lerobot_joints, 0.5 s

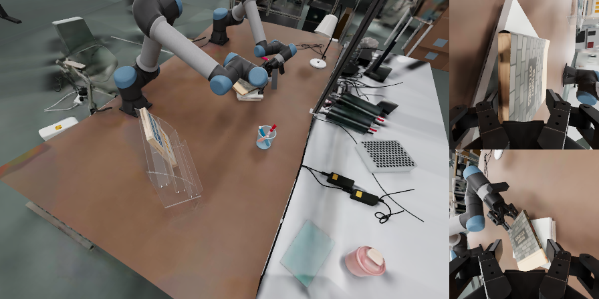R joints -181 -61 82 -100 -36 -29, 645 -207 236, -11 81 -57, 32 -51 -80, 59. L joints -214 -41 83 -135 -150 -5, 552 63 81, -46 -74 -50, -25 -43 87, 60. Camera 861 -1165 856, -23 57 -79, 89 45 7
{"right_j1.pos": -180.7, "right_j2.pos": -60.7, "right_j3.pos": 82.4, "right_j4.pos": -100.1, "right_j5.pos": -35.7, "right_j6.pos": -28.5, "right_grip.pos": 70, "left_j1.pos": -214.3, "left_j2.pos": -41.4, "left_j3.pos": 82.5, "left_j4.pos": -134.8, "left_j5.pos": -150.1, "left_j6.pos": -4.8, "left_grip.pos": 70}

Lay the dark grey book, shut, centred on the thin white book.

{"right_j1.pos": -180.7, "right_j2.pos": -60.7, "right_j3.pos": 82.4, "right_j4.pos": -100.1, "right_j5.pos": -35.7, "right_j6.pos": -28.5, "right_grip.pos": 70, "left_j1.pos": -213.8, "left_j2.pos": -43.7, "left_j3.pos": 82.2, "left_j4.pos": -130.6, "left_j5.pos": -142.8, "left_j6.pos": -3.1, "left_grip.pos": 70}
